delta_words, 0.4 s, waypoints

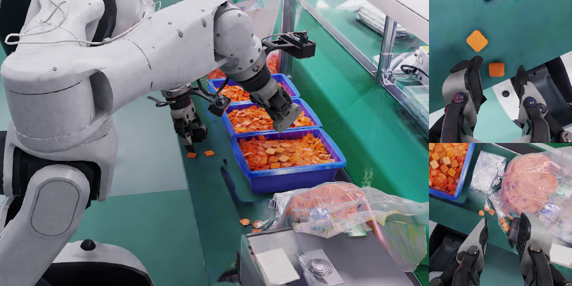R 127 487 925, 49 82 29, 51 0 -86, 36. L -56 745 1266, 28 96 -9, -30 0 -95, 35. Camera 787, 0 51 86, 100 0 0

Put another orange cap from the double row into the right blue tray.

R right 0 tipaway 0 open 2 L left 9 down 27 away 9 tipaway 0 open 1
